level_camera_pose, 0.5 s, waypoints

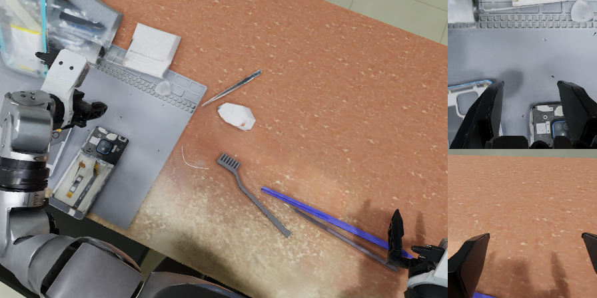R 316 642 89, 20 35 91, 97 4 -23, 81. L -238 663 306, 27 83 49, 88 -1 -47, 46. Camera 731, 0 95 31, 100 0 0
R579661272520535591597504477081 L441666327527583549588499453046

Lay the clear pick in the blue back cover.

R579660272 L468670339526584548588499453046
